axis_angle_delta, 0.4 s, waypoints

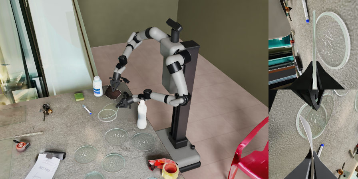R 443 -54 154, 40 47 -78, 60 51 62, 3. L 448 49 75, 89 -17 -42, -42 9 -91, 5. Camera 840 1496 1251, -28 -78 -56, -94 34 0

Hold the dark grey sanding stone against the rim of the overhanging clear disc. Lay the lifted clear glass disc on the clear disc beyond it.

right position: 4.4 -1.4 0.0; rotation: 0.18 -0.60 -0.78 8.7; gripper: 0.0
left position: 1.4 -0.1 0.7; rotation: -0.01 -0.42 0.91 1.0; gripper: 0.0
